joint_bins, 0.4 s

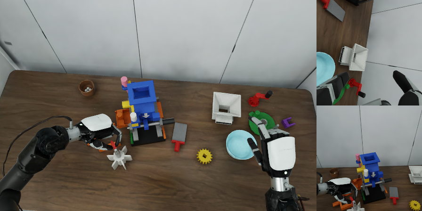R joints 4 -63 12 -28 -23 13 -31, 404 -315 250, 74 38 -55, 54 15 83, 71, tips -14 110 183, -9 202 178, -16 123 108, -30 128 112, -51 130 118. L joints -30 44 -24 -16 9 5 -49, 365 127 104, -48 -38 -79, 57 -82 4, 10, tips 43 147 165, 42 173 161, 39 129 100, 54 131 101, 76 130 103. Camera 102 -56 1005, 44 4 -90, 8 -100 0

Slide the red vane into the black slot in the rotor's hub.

128 128 128 128 128 128 128 199 128 128 128 128 128 128 128 128 128 128 128 128 128 128 128 131 126 126 131 131 124 131 7 128 128 128 128 128 128 128 128 128 128 128 128 128 128 128
